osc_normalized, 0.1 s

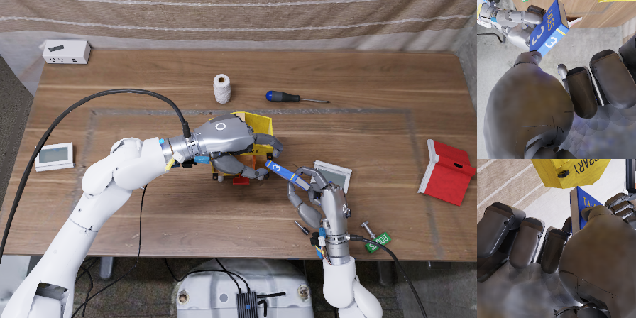R 433 -103 240, 58 82 5, -76 56 -34, 14, tips -33 -153 229, -29 -173 229, -14 -149 134, 6 -152 126, 27 -156 120. L 439 -43 317, -18 -69 -70, 75 -55 36, 32, tips -42 146 232, -42 185 232, -9 137 133, 10 139 129, 36 142 125. Camera 108 25 1037, 43 -1 -90, -1 -100 0

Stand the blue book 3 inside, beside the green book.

[0.004, -0.001, -0.007, -0.005, 0.003, 0.001, 1.00, 0.000, 0.000, 0.000, 0.000, 0.000, 0.000, 0.000, 0.000, 0.000, 0.000, 0.000, 0.000, 0.000, 0.000, 0.000, 0.000, 0.000, 0.000, 0.000, 0.000, 0.000, 0.26, 0.000, 0.000, 0.000, 0.000, 0.000, 0.000, 0.000, 0.000, 0.000, 0.000, 0.000, 0.000, 0.000, 0.000, 0.000]
